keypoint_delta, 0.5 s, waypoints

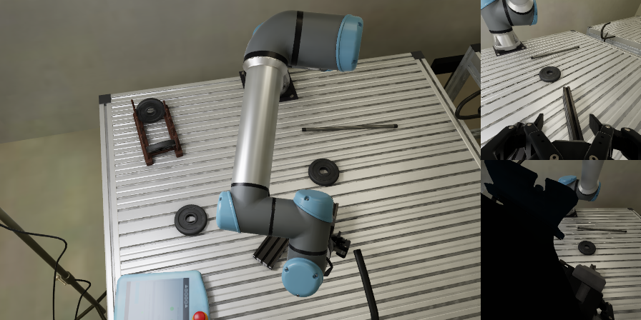R 207 1024 457, 30 71 64, 91 0 -42, 80. Camera 1126, 0 84 55, 100 0 0

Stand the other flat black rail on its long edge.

R339546464538499503523500462
